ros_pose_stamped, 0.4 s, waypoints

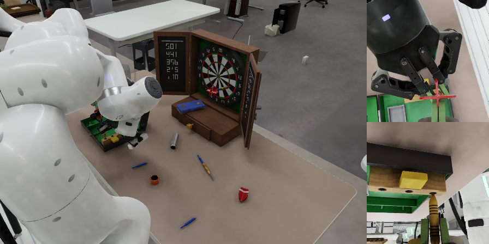R 257 128 89, -21 68 -71, -95 -30 0, 10. L 259 146 169, -10 -52 -85, -98 19 0, 2. Camera -81 -697 720, 54 61 -58, 75 -66 0
right_pose: {position: {x: 0.2567, y: 0.1280, z: 0.0892}, orientation: {x: -0.744, y: 0.547, z: 0.310, w: 0.226}}
right_gripper: {position: 0.0104}
left_pose: {position: {x: 0.2586, y: 0.1460, z: 0.1687}, orientation: {x: 0.613, y: -0.740, z: 0.175, w: 0.214}}
left_gripper: {position: 0.0021}

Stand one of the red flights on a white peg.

right_pose: {position: {x: 0.2566, y: 0.1278, z: 0.0889}, orientation: {x: -0.744, y: 0.547, z: 0.311, w: 0.226}}
right_gripper: {position: 0.0001}
left_pose: {position: {x: 0.2595, y: 0.1472, z: 0.1918}, orientation: {x: 0.616, y: -0.738, z: 0.174, w: 0.214}}
left_gripper: {position: 0.0000}
